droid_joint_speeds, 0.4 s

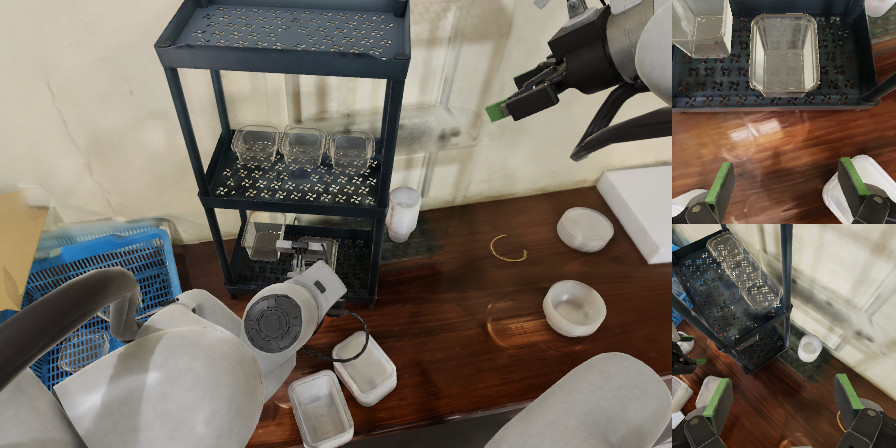R joints 23 -54 -33 -139 6 122 -48, 421 -348 521, 52 48 -71, 67 -74 0, 90. L joints 38 -24 -94 -161 -11 188 -36, 356 -31 147, 56 -15 -82, -23 -97 1, 91. Camera -117 -2 925, 64 -12 -76, -18 -98 0

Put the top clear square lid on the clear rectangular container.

done
